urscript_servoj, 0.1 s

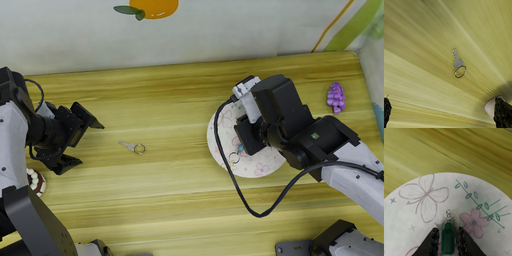R joints 30 68 47 -34 1 1, 271 -80 125, 50 27 -82, 47 -88 0, 19. L joints 21 89 64 -68 26 -26, 261 250 101, 10 -43 -90, 70 -61 37, 88. Camera -10 52 834, 36 -3 -93, -8 -100 0
servoj([0.5157, 1.1851, 0.8191, -0.5967, 0.0114, 0.0152]) # right
rq_move(202) # right
servoj([0.3589, 1.5508, 1.1169, -1.1813, 0.4495, -0.4458]) # left
rq_move(15) # left

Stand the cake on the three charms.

servoj([0.4445, 1.1615, 0.8745, -0.7043, -0.0097, -0.0107]) # right
rq_move(204) # right
servoj([0.4412, 1.4644, 1.1414, -1.2630, 0.3265, -0.2253]) # left
rq_move(12) # left
